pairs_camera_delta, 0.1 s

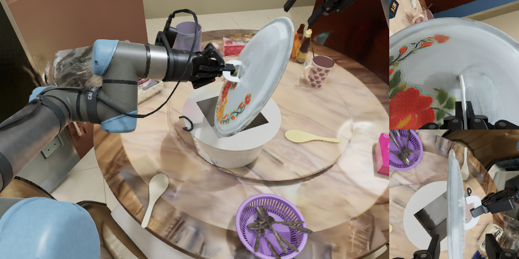R 210 -232 587, -42 56 71, -90 -38 -22, 55. L 86 -151 739, 91 -3 42, 33 -57 -75, 6. Camera 854, 0 -68 -74

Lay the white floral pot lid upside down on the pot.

L: position x=-5 y=+11 z=-15 rotation rx=-2.9 ry=+2.5 rz=-2.4 grip=-6
